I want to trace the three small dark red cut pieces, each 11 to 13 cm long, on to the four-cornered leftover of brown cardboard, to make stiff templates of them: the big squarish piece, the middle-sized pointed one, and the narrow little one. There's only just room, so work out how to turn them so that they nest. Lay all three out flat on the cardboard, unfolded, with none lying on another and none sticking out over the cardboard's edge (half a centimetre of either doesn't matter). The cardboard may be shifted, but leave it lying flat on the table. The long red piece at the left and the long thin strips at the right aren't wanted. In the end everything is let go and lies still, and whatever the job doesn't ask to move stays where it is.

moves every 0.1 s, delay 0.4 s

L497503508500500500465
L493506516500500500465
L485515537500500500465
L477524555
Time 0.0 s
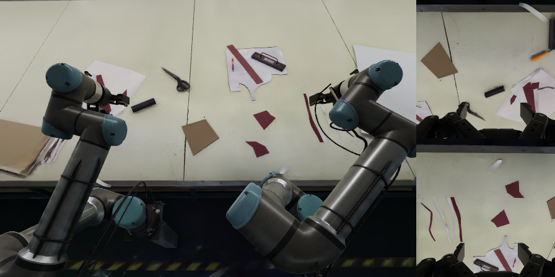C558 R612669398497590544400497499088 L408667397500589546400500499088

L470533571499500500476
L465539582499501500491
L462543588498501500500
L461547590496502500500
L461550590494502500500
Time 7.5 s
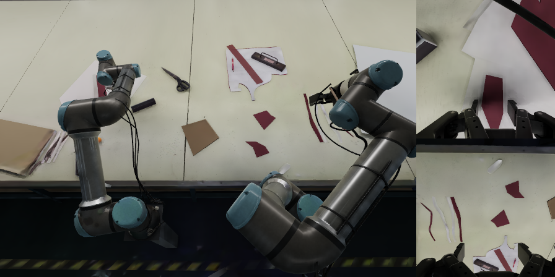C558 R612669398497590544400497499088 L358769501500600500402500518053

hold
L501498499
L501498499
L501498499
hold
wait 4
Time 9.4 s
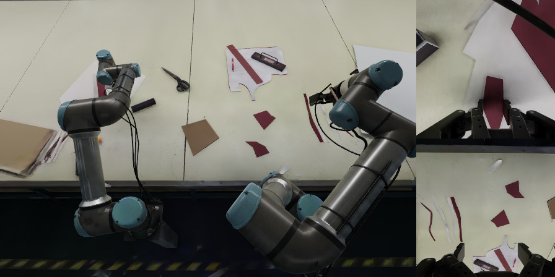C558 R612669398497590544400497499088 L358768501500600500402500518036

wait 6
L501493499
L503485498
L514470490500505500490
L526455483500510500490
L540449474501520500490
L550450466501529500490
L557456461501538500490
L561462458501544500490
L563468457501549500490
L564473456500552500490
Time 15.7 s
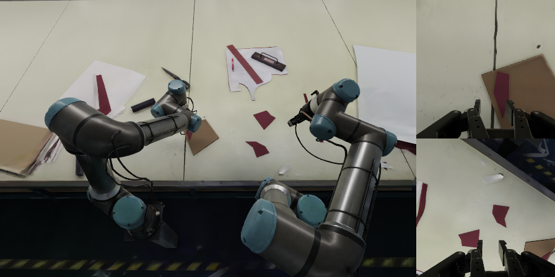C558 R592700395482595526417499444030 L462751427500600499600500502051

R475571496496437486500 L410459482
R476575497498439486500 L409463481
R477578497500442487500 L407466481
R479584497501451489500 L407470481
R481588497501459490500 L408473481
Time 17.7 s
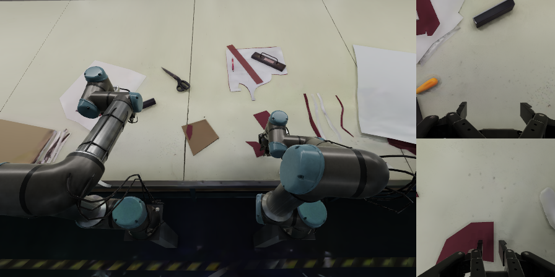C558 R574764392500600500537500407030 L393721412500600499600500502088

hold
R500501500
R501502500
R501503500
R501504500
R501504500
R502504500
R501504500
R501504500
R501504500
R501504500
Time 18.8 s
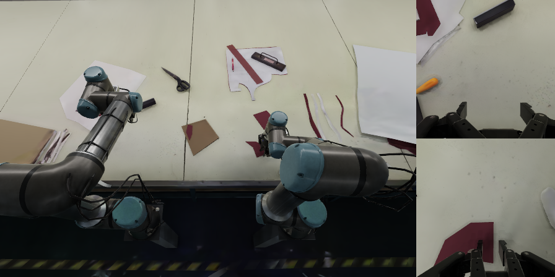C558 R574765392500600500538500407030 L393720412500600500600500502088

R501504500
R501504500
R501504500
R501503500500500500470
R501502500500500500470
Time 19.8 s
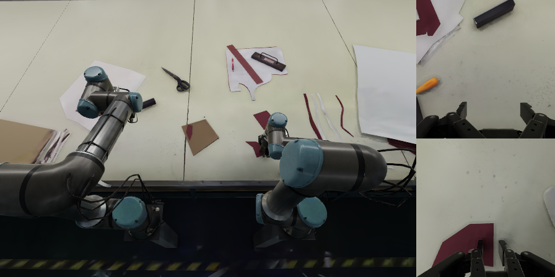C558 R574767392500600500538500407022 L393720412500600500600500502088

R500500500500500500492
R496500502500504500492
R492499503501507500492
R480497508501518500492
R470494513501527500492
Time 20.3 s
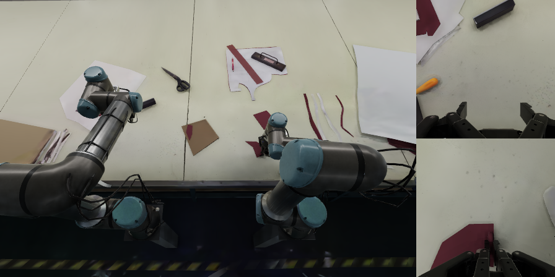C558 R574767392500600500537500407008 L393720412500600500600500502088

R457490518500538500492
R447486522500545500492
R439484525500550500492
R434483527500553500492
R430487528500553500492
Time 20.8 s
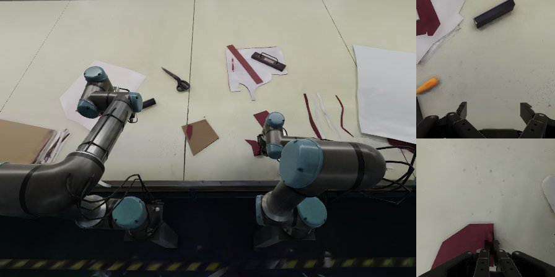C558 R570767394500600500525500403008 L393720412500600500600500502088

R428490529500553500492
R426494528500552500492
R424496528500551500492
R422498526500550500492
R419499524500548500492
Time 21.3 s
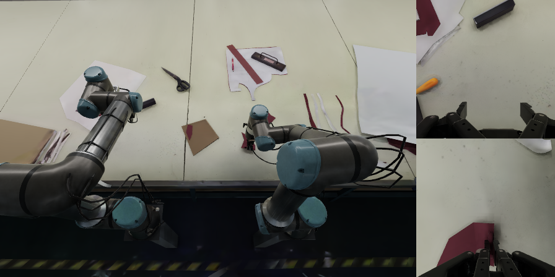C558 R552762401500600500473500404008 L393720412500600500600500502088

R417500520500545500492
R414500516500543500492
R412500511500540500492
R410500507500538500492
R411500502500534500492
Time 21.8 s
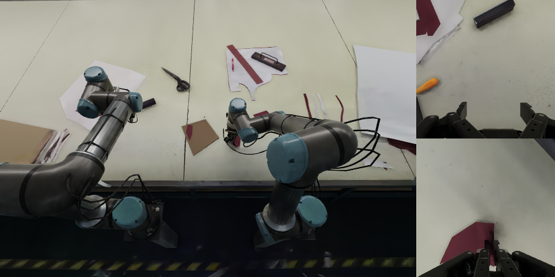C558 R529761408500600500428500431008 L393720412500600500600500502088

R413500498500530500492
R421504496500526500492
R429508494500522500492
R441512494500517500492
R451514494500514500492
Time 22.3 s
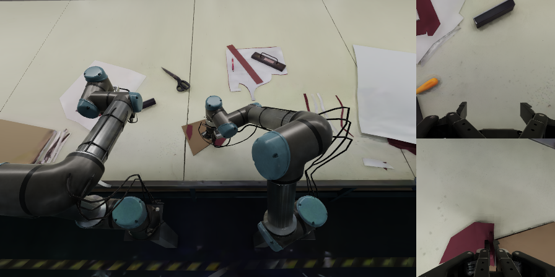C558 R503761411500600500406500466008 L393720412500600500600500502088

R463511495500510500492
R473508496500507500492
R482505497500504500492
R489503498
R494501499
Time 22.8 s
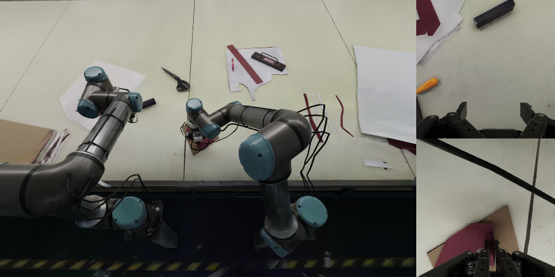C558 R483764409500600500401500488008 L393720412500600500600500502088

R497500500
hold
hold
hold
hold
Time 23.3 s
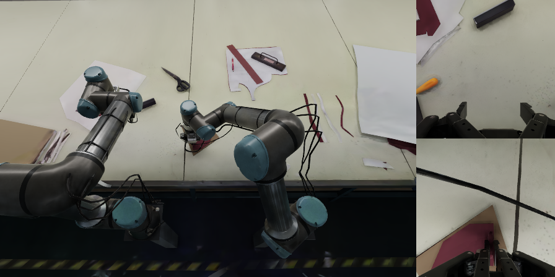C558 R478766408500600500400500493008 L393720412500600500600500502088

hold
R500500500500500500514
R500500500500500500507
R500500500500500500507
R500500500500500500507
R503492501
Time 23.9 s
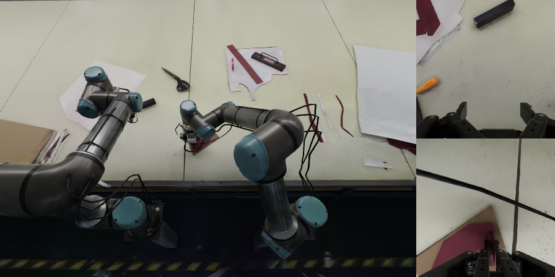C558 R477765408500600500400500493008 L393720412500600500600500502088

R506484503
R524471512500503501500
R542460522500507501500
R561460532500514501515
R575463538500521500515
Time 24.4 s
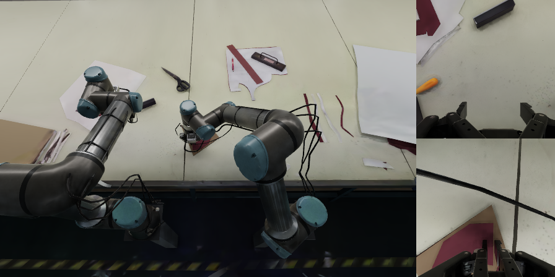C558 R477765408501600500400501493015 L393720412500600500600500502088

R583469542500527500515
R587475544500532500515
R590480545500535500500
R591485545500537500500
R591489545501538500500
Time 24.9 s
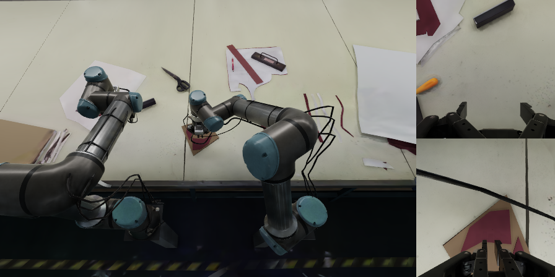C558 R490755416500600500400500503023 L393720412500600500600500502088

R591492545501539500500
R591495545501539500500
R592497546500539500500
R592500546500539500500
R592503546500539500500
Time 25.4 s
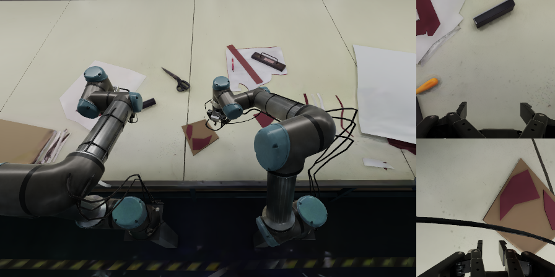C558 R516750430500600500407500538030 L393720412500600500600500502088

R592508546500538500500
R592512546500537500500
R591518546500534500500
R590523546500531500500
R579530540500524500500
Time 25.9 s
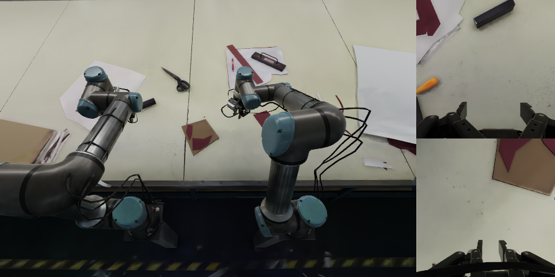C558 R543749445500600500430500571030 L393720412500600500600500502088

R568535534500517500500
R549534524501510500500
R532531516501505500500
R519522510
R510514506
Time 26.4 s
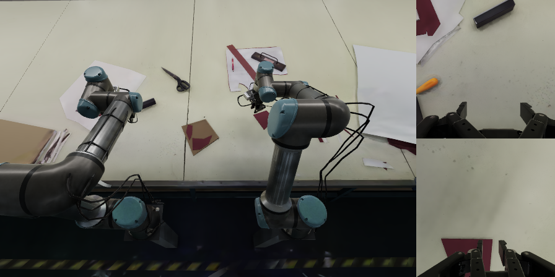C558 R569755459500600500458500591030 L393720412500600500600500502088

R505508503
R503504501
R502502500
hold
hold
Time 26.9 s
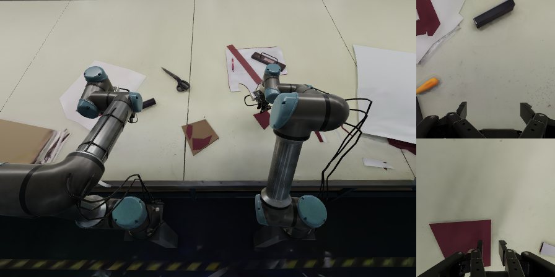C558 R578763465500600500463500593030 L393720412500600500600500502088

hold
hold
hold
hold
R500501499
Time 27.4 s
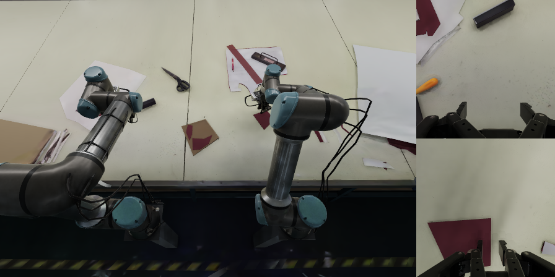C558 R579764465500600501463500593030 L393720412500600500600500502088

hold
R500502499
R500503499
R500503499
R501503498
R501503498
R501504499
R500504499
R500504500
R500505500
R500505500
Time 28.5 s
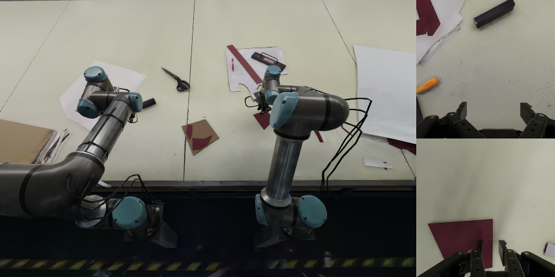C558 R579765464500600501463500593030 L393720412500600500600500502088

R500505500
R500504500
R500503500500501500470
R500502500500501500470
R500501500500501500470
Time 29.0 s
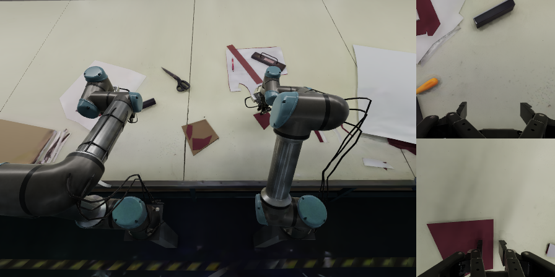C558 R579766464500600501463500593030 L393720412500600500600500502088

hold
R500501500500500500485
R500500500500500500493
R500500500500500500493
R500500500500500500493
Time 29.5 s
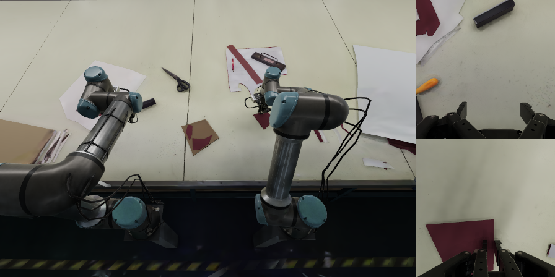C558 R579767464500600501464499593011 L393720412500600500600500502088

hold
R494499500499497500493
R489499499499495500493
R472496496499487500493
R456493494499481500493
R439487490500473500493
R426482488500468500493
R417481485500464500493
R411482482500461500493
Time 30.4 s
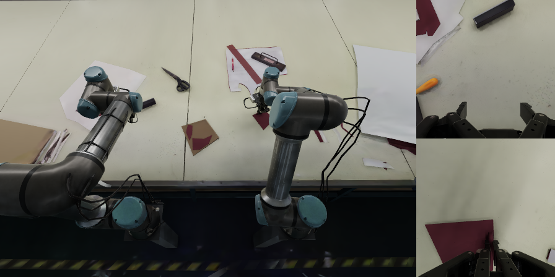C558 R577767463500600500460500592008 L393720412500600500600500502088

R408487480500460500493
R407490478500460501493
R407493476500461501493
R406495474501462501493
R406497472500463500493
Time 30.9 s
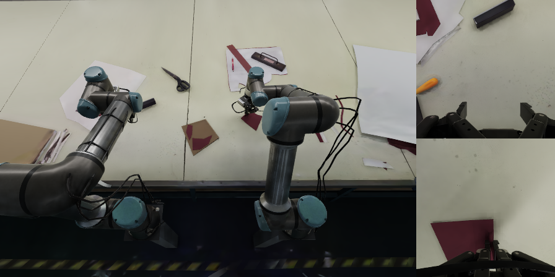C558 R555763459500600499432501574008 L393720412500600500600500502088

R405499470500464500493
R405499469500465500493
R405499467500466500493
R408499467500469500493
R410499467500472500493
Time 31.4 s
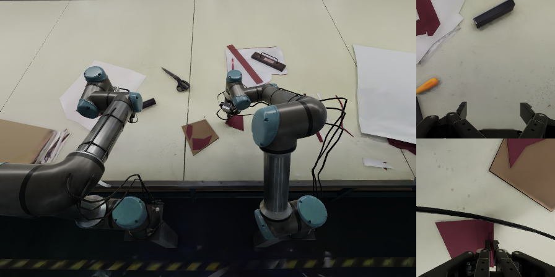C558 R527761451500600499409500541008 L393720412500600500600500502088

R419503469500476500493
R427507471500480500493
R439511476500484500493
R450513479500488500493
R462511484500491500493
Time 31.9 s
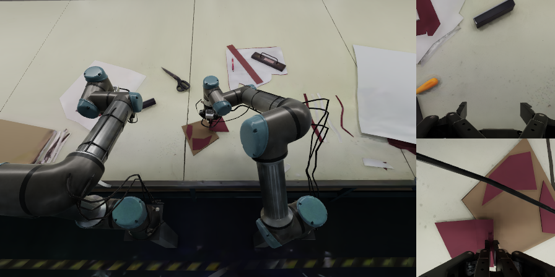C558 R500761440500600499400500508007 L393720412500600500600500502088

R472508488500494500493
R482504493501496500493
R489502496
R493500498
R496500500
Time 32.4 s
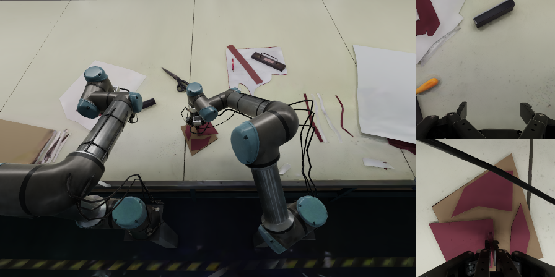C558 R482764433500600499400500492007 L393720412500600500600500502088

R498499500
hold
hold
hold
hold
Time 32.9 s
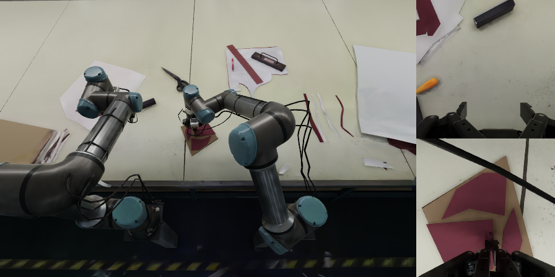C558 R479765431500600500401500490007 L393720412500600500600500502088

R497500500
R495500499
R495500499
R496501499
R498501499
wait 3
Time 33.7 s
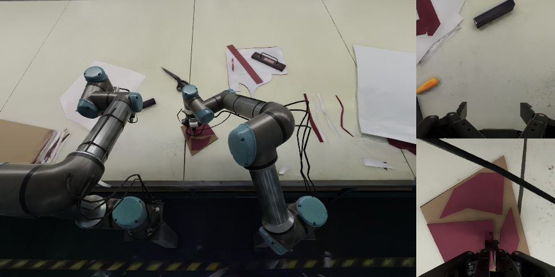C558 R478765431500600500401500489007 L393720412500600500600500502088

hold
R500501499499501500514
R500500499499501500507
R500500500500501500507
R500499500500501500507
R501491500
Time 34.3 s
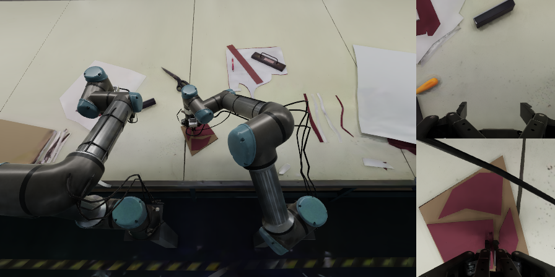C558 R477765431500600500401500490007 L393720412500600500600500502088

R502482500
R512461496
R521440493
R538428487500499500540
R552422481500499500540
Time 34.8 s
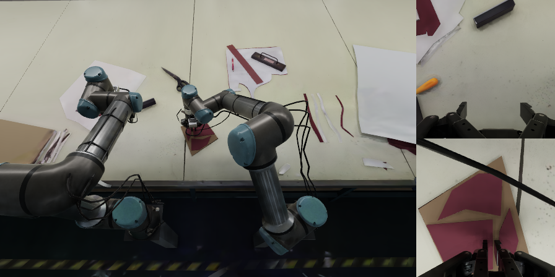C558 R477765431500600499400500491014 L393720412500600500600500502088

R565424476500499500540
R574428472500500500540
R582436468500500500540
R587442466500500500540
R590450465501500500534
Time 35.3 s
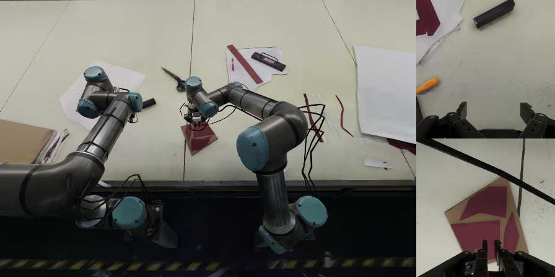C558 R485748428500600499400500490022 L393720412500600500600500502088

R591456464501500500533
R584464467501500500519
R577471469
R560480476
R546486481
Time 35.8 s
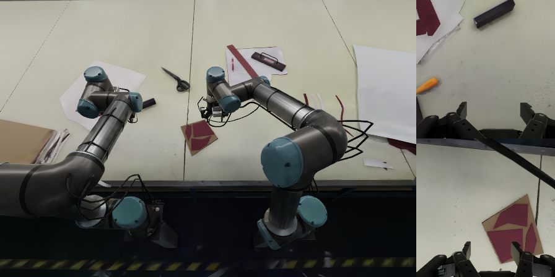C558 R510729420500600499400500490076 L393720412500600500600500502088

R530492488
R518495493
R510497496
R505499498
R503499499
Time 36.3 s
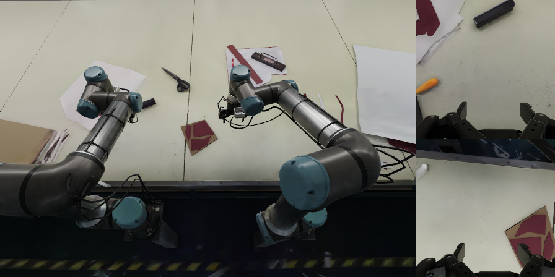C558 R531721413500600500400500491088 L393720412500600500600500502088

R502499499
hold
hold
hold
hold
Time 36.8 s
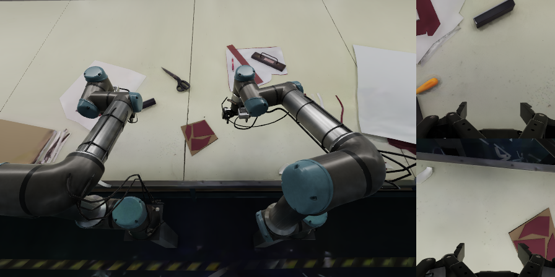C558 R534720411500600500400500491088 L393720412500600500600500502088

hold
hold
hold
hold
hold
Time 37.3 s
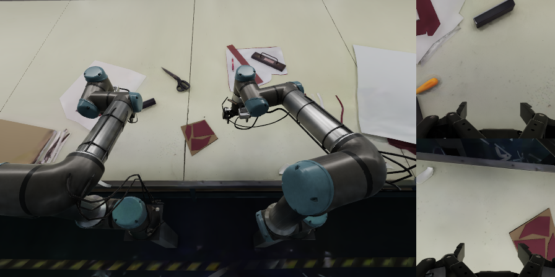C558 R535720411500600500400500490088 L393720412500600500600500502088

hold
hold
hold
hold
hold
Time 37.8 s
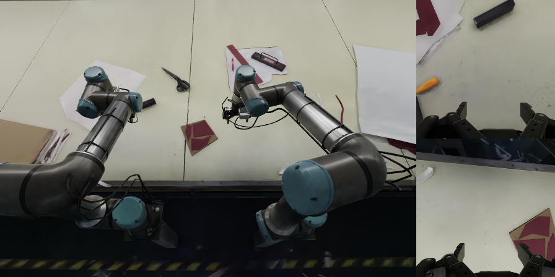C558 R535720411500600500400500490088 L393720412500600500600500502088

hold
hold
hold
hold
hold
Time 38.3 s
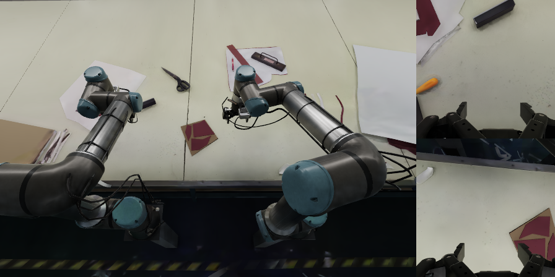C558 R535720411500600500400500490088 L393720412500600500600500502088

done
